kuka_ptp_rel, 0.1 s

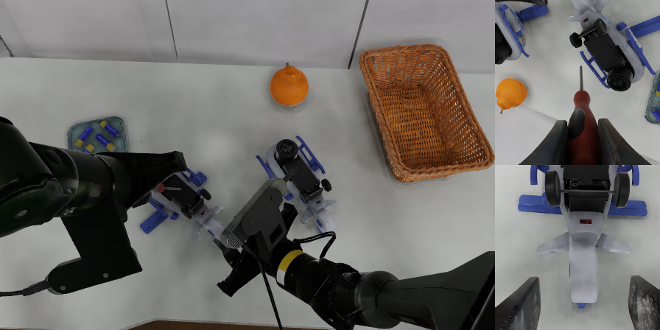R joints 54 111 -35 1 -38 0, 252 45 100, 47 67 -57, 82 -57 1, 45. L joints -46 68 -64 11 65 115, 229 142 300, 44 -16 -88, -26 92 -30, 17. Camera 16 0 761, 48 4 -88, 7 -100 0

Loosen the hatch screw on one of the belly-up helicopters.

R: PTP_REL {A1 -0.09, A2 0.04, A3 0.06, A4 -0.12, A5 -0.11, A6 0.07}
R: GRIP(45.2)
L: GRIP(0.0)
